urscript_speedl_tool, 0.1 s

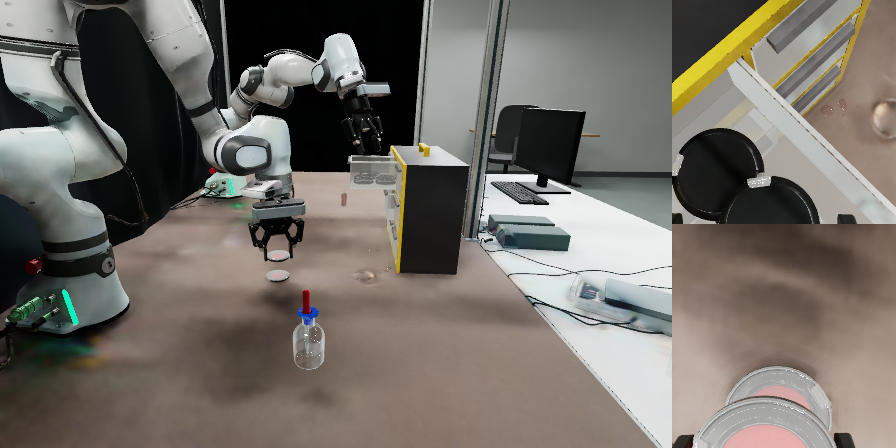R -149 397 906, 1 100 0, -96 1 -28, 61. L 101 150 1127, 29 91 -31, -74 1 -68, 69. Camera 462, 0 32 95, 100 -1 0

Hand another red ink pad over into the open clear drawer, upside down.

speedl(in_tool([-0.003, -0.004, -0.143, 0.03, -0.07, 0.00]), a=5) # right
rq_move(193) # right
speedl(in_tool([-0.028, 0.031, -0.057, -0.43, 0.28, -0.18]), a=5) # left
rq_move(52) # left
